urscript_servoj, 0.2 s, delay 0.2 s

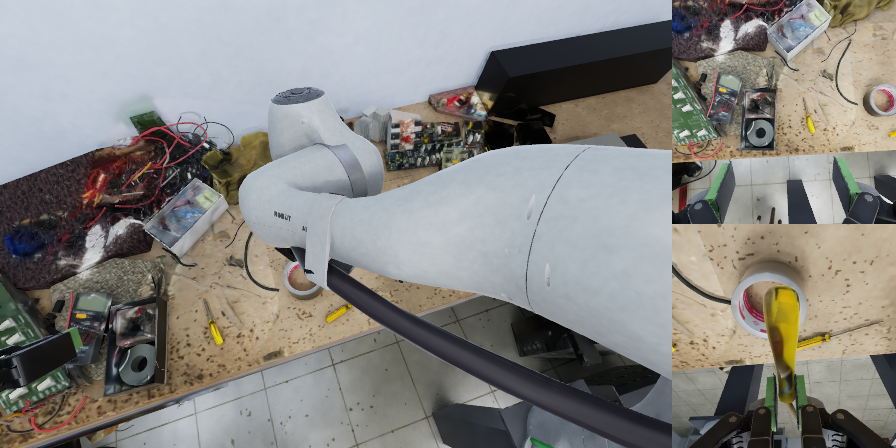R joints 61 25 -29 -105 27 112 27, 441 55 157, -29 9 -95, -12 -99 -5, 18. L joints 5 -62 7 -160 1 126 10, 353 388 389, 47 -1 -88, 0 -100 1, 88. Camera 214 77 775, 43 -13 -89, -30 -96 0
servoj([1.0690, 0.4342, -0.4986, -1.8298, 0.4787, 1.9532, 0.4702]) # right
rq_move(202) # right
servoj([0.0834, -1.0758, 0.1149, -2.7953, 0.0189, 2.1972, 0.1738]) # left
rq_move(0) # left

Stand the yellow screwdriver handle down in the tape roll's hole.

servoj([1.0468, 0.5110, -0.4650, -1.7608, 0.6470, 1.8688, 0.7155]) # right
rq_move(255) # right
